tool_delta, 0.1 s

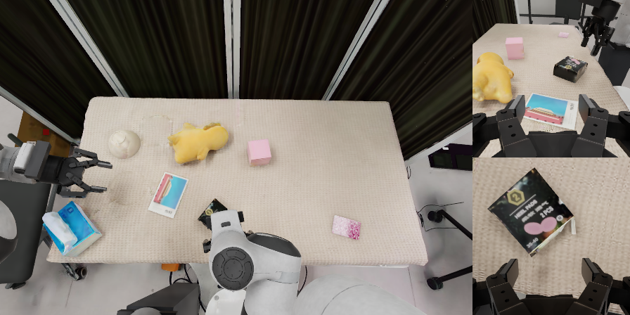R -14 784 50, -4 98 21, 98 0 19, 72. L -367 695 208, 92 39 -5, -4 -4 -100, 60. Camera 871, 1 93 36, 100 -1 0

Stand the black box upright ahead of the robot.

R496488510501499493501 L501496498502502504501
